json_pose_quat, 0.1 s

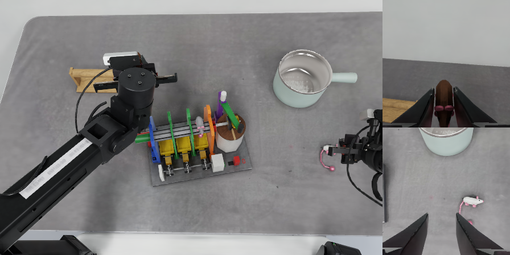R 259 -326 215, 59 11 -80, 2 -99 -12, 27. L 419 149 300, 94 12 -31, 13 -99 0, 17. Camera -1 2 866, 41 4 -91, 2 -100 -3
{"right": {"position": [0.259, -0.326, 0.215], "rotation": [0.062, -0.949, 0.009, -0.310], "gripper": 0.027}, "left": {"position": [0.419, 0.149, 0.300], "rotation": [0.036, -0.807, -0.054, -0.588], "gripper": 0.017}}

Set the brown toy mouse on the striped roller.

{"left": {"position": [0.402, 0.140, 0.310], "rotation": [0.060, -0.791, -0.080, -0.604], "gripper": 0.000}}
